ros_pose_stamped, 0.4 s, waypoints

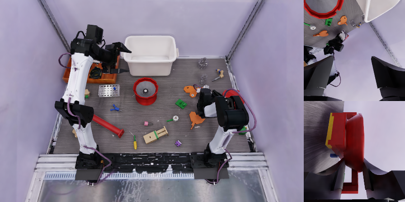R 329 -450 73, 47 -84 -27, 17 -21 96, 36. L 406 120 342, 37 -55 -75, 86 -9 49, 86. Camera -171 7 968, 49 -1 -87, -1 -100 0
right_pose: {position: {x: 0.3288, y: -0.4498, z: 0.0729}, orientation: {x: 0.766, y: 0.219, z: 0.141, w: 0.588}}
right_gripper: {position: 0.0360}
left_pose: {position: {x: 0.4065, y: 0.1195, z: 0.3416}, orientation: {x: 0.738, y: 0.575, z: -0.024, w: 0.354}}
left_gripper: {position: 0.0862}

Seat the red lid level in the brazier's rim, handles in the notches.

right_pose: {position: {x: 0.3319, y: -0.4532, z: 0.1014}, orientation: {x: 0.753, y: 0.175, z: 0.163, w: 0.614}}
right_gripper: {position: 0.0200}
